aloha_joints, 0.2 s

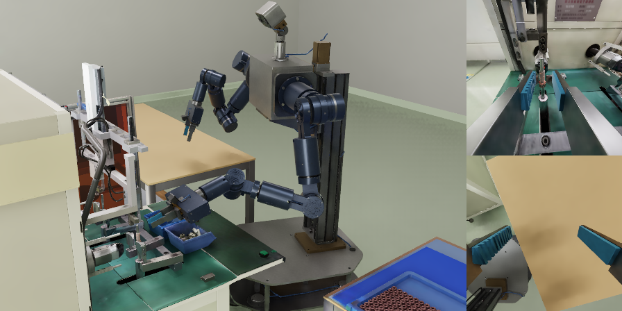R joints 120 -68 60 134 34 -128 -129, 379 -423 120, 30 2 -95, 0 -100 -2, 92. L joints -87 -76 108 -113 40 49 -54, 657 537 170, 92 28 -27, 29 -96 0, 23. Torso joints 491. Base. Camera 797 2010 917, -24 -91 -34, -97 26 0
[-1.515, -1.318, 1.886, -1.969, 0.706, 0.863, -0.943, 0.25, 2.098, -1.184, 1.056, 2.336, 0.597, -2.241, -2.257, 1.00, 0.491, 0.000, 0.000, 0.000]

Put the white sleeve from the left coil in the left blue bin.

[-1.532, -1.309, 1.879, -1.946, 0.692, 0.853, -0.946, 0.23, 2.098, -1.184, 1.056, 2.336, 0.597, -2.241, -2.257, 1.00, 0.491, 0.000, 0.000, -0.001]
